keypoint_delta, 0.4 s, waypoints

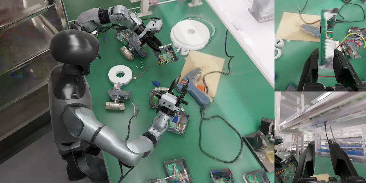R 155 708 555, 43 -59 68, 86 4 -51, 23. L 91 792 782, 71 62 -33, -36 -9 -93, 21. Camera 972, 0 82 58, 100 0 0

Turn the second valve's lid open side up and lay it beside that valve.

R505499495492501505499495498 L507519446544386486532384445
